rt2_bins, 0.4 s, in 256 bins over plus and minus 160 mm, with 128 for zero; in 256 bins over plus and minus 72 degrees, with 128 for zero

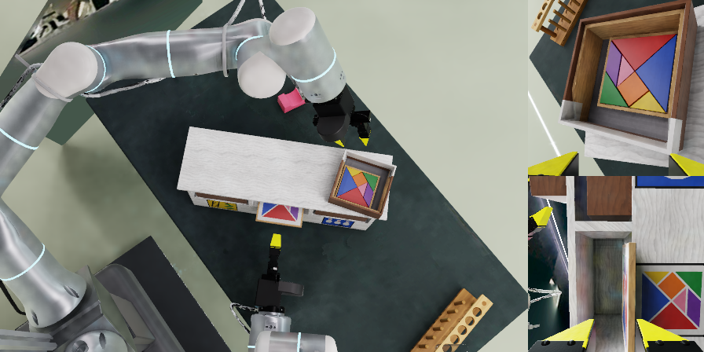R 536 -124 105, 70 72 0, 0 0 -100, 23. L 815 -55 255, 16 -52 -84, -62 61 -50, 50. Camera 362 -313 1533, 17 23 -96, 81 -59 0

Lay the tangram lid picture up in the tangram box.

0 145 147 118 128 128 128 183 128 128 128 128 128 128 105
